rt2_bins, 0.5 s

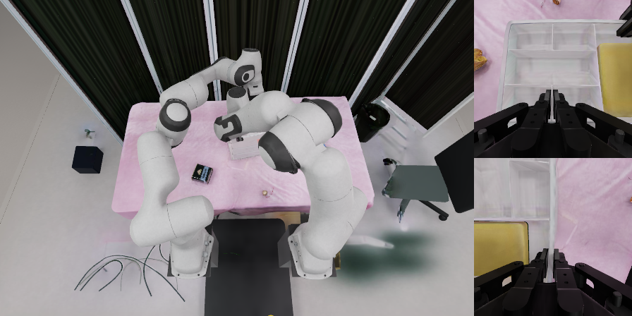R 474 54 236, 0 0 -100, -98 -21 0, 7. L 603 -27 240, -37 -7 -93, -22 98 1, 3. Camera -193 35 1323, 45 2 -89, 1 -100 -2

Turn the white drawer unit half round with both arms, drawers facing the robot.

0 132 134 123 128 127 109 255 126 124 124 128 129 111 254
